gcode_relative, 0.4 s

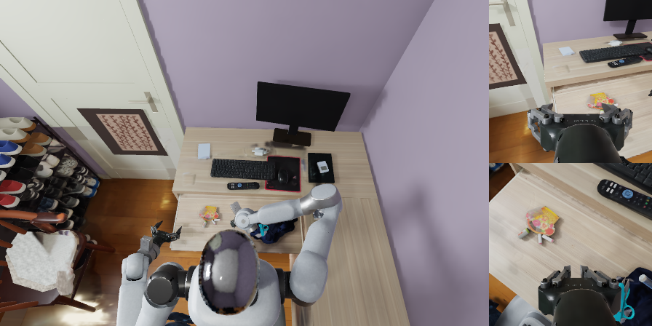R 365 34 84, 30 19 -93, 54 -84 0, 20. L 305 346 202, 80 -20 -57, -25 -97 -2, 102. Camera -100 -45 1422, 53 3 -85, 2 -100 -2

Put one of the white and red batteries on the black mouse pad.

T1 G91 G1 X-4.7 Y56.9 Z-3.0 A0.0 B0.1 C7.6 S19.6
